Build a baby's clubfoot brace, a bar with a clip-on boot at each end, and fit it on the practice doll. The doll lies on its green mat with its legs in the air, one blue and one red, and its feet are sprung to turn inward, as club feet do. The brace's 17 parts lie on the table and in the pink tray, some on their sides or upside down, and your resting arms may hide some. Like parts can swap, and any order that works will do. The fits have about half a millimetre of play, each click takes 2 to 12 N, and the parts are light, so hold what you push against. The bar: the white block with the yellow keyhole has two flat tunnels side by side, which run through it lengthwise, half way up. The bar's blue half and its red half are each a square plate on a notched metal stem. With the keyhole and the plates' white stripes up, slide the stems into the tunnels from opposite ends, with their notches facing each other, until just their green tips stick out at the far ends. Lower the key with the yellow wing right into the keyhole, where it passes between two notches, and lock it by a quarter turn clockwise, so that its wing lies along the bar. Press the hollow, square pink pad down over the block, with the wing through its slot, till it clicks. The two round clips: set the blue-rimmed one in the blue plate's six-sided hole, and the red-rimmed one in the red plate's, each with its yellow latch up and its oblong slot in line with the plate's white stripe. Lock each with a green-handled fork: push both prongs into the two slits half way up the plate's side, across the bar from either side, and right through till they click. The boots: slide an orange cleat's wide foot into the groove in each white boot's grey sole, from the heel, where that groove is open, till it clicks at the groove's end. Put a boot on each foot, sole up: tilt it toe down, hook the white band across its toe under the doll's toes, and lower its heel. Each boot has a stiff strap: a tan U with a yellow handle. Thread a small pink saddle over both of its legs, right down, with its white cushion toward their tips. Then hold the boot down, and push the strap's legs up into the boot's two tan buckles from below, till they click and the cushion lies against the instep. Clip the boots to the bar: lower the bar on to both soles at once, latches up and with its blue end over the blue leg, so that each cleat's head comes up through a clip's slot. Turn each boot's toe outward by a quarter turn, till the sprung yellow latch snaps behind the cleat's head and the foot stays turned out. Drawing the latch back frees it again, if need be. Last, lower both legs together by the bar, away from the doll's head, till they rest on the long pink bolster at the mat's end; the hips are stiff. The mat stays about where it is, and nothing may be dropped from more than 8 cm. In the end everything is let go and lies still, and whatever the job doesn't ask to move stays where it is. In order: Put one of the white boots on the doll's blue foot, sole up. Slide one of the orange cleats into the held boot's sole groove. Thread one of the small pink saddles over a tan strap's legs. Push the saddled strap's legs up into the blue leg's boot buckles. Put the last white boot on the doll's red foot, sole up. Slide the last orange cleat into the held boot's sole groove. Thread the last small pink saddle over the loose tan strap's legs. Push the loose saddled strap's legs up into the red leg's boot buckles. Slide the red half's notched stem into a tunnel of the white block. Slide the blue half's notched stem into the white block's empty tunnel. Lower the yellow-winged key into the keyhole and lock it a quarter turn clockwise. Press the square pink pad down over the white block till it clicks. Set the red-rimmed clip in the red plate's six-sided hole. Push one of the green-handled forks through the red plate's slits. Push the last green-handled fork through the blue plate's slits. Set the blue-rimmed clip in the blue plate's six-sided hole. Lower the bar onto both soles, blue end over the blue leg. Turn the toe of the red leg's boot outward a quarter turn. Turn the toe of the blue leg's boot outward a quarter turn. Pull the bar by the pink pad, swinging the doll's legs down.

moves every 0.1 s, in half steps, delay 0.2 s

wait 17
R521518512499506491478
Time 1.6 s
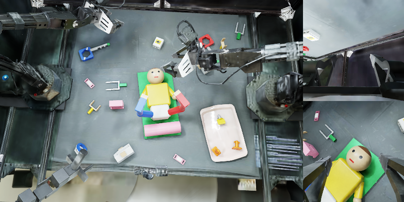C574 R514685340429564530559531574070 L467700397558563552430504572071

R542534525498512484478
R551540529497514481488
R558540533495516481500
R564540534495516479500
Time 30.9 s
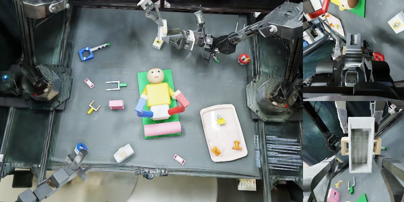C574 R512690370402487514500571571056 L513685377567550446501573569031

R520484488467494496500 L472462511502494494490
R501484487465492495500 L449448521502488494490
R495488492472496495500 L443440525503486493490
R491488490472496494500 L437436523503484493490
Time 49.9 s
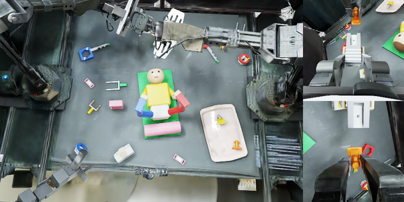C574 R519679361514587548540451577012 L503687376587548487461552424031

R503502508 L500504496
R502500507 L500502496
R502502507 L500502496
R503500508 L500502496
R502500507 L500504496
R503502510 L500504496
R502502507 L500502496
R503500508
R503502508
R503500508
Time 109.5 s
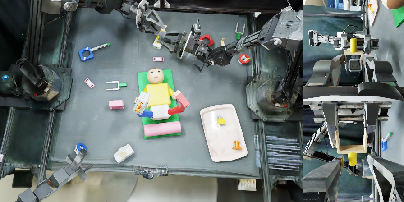C574 R508692372408498540497600498034 L515692375584502446497600499038

R495490496 L502476501503498493490
R495488496 L502474501503498493490
R495490496 L501476498505500493490
R495488496 L501476498505500493490
R495490496 L501476498505500493490
R495488496 L500474500505500493490
R494488498 L500476500503500493490
R494490498 L500476500502500494490
R495490496 L502478501504498495490
R495490496 L502478501504498495490
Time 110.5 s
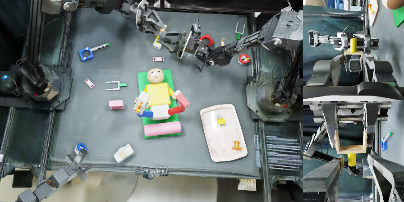C574 R508692372408498540497600498034 L515692375584502446497600499038

R495490496 L502476501502498494490
R495490496 L501478498503500493490
R497492497 L501476498505500493490
R496490499 L500476500504500495490
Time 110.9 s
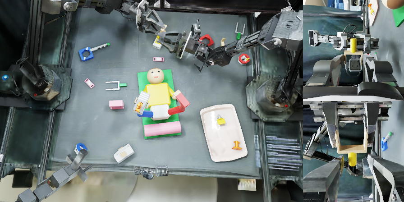C574 R508692372408498540497600498034 L515692376584502446497600499038

R496490499 L501480498504500495490
R496490499 L500478500504500495490
R496490499503498503466 L502476501502498494490
R496490499503498503466 L502476501502498494490
R498494499501500503480 L502476501504500495490
R500496500500500500489 L502476501502500494490
R500496500500500500489 L502476501502498494490
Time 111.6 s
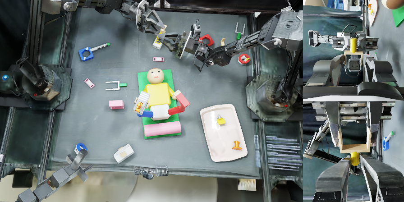C574 R507691371408496539496600499011 L515692375584502446497600499038

R498496499500500500489 L502476501502498494490
L502476501502498494490
R498496499 L502474501502498494490
L502474501502500494490
L501476498502500494490
L502476501502498494490
R499496497 L502476501502498494490
L500478500502500494490
R498496499 L500476500502500494490
R498496499 L500476500502500494490
L502476501502498494490
L502476501502498494490
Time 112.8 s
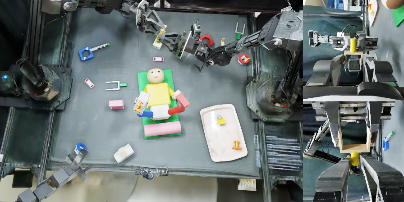C574 R507691371408497539496600498011 L515692375584502446497600499038

L500476500502500494490
L502476501502500494490
L500488500501500496529
L500498500500500500529
L500496500500500500524
L500494500501500498506
L501488498
L502488501
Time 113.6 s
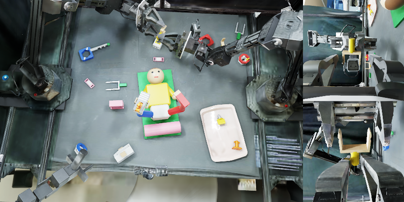C574 R507691371408497539496600498011 L515693375584503446496600499064

L479486515
L458484531
L455482527502508505500
L459482523502514511500
R528486506500504500490 L486476503505518515500
